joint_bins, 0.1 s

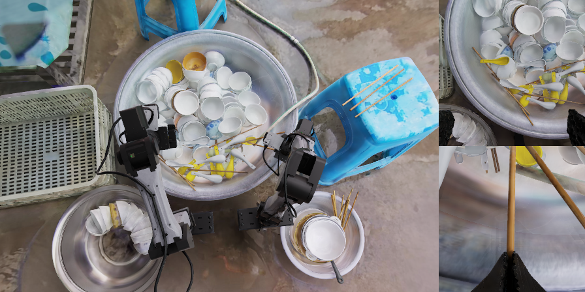R joints -28 102 47 -31 -17 -89, 267 -244 239, 18 21 -96, 86 -50 6, 6. L joints 12 76 98 -85 6 10, 270 197 575, 47 0 -88, 1 -100 0, 94. Camera -21 24 1418, 27 -2 -96, -9 -100 0

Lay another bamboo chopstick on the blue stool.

124 113 136 115 124 142 0 128 128 128 128 128 128 255
